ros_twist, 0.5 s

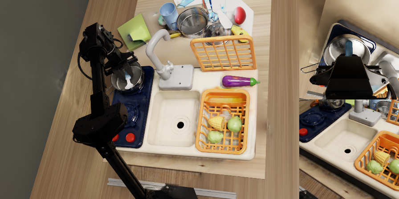R 352 151 52, -19 -10 -98, 47 -88 0, 15. Camera 4 -250 700, 35 41 -84, 17 -91 -37

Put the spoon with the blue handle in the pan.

twist: {linear: {x: 0.002, y: 0.001, z: 0.002}, angular: {x: 0.00, y: 0.00, z: 0.00}}
gripper: {position: 0.000}
